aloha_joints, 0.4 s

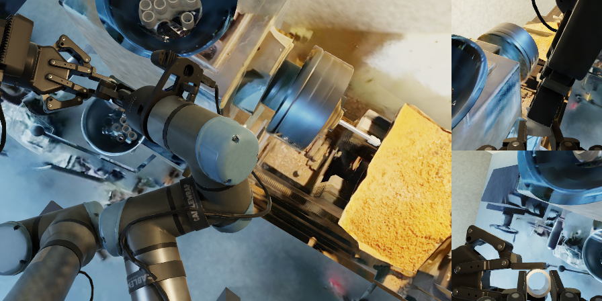R joints -36 -99 -95 -26 120 50, 403 253 1285, 1 83 -55, 31 -53 -79, 25. L joints -38 -65 -106 -123 43 122, 395 274 1270, 40 -69 -60, -87 -50 0, 25. Camera 344 -38 1876, 14 10 -98, 59 -81 0
[-0.664, -1.128, -1.852, -2.155, 0.749, 2.126, 0.28, -0.623, -1.726, -1.657, -0.448, 2.099, 0.875, 0.28]

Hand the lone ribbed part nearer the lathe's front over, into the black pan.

[-0.646, -1.129, -1.860, -2.163, 0.757, 2.150, 0.00, -0.627, -1.719, -1.661, -0.454, 2.103, 0.871, 0.49]
